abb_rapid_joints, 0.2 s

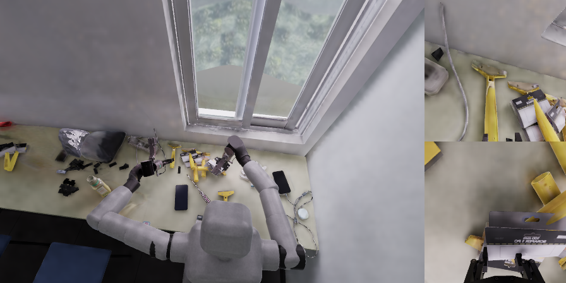R joints 77 -9 -103 -20 6 -33 66, 533 26 41, -4 21 -98, 50 85 17, 38. L joints -68 73 89 -91 -118 24 17, 527 359 96, 62 -21 -76, 10 -94 34, 41. Camera -99 48 1328, 54 3 -84, 8 -100 1
T_ROB_R: MoveAbsJ [77.0,-8.7,-103.1,-19.7,5.9,-32.6,66.2], vmax, fine, tool0;
T_ROB_R: g_MoveTo 37.8;
T_ROB_L: MoveAbsJ [-67.7,72.9,89.2,-90.8,-118.0,24.2,16.9], vmax, fine, tool0;
T_ROB_L: g_MoveTo 41.0;

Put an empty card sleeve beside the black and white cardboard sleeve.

T_ROB_R: MoveAbsJ [77.0,-8.3,-103.2,-20.0,5.8,-32.6,66.1], vmax, fine, tool0;
T_ROB_R: g_MoveTo 33.3;
T_ROB_L: g_MoveTo 41.6;
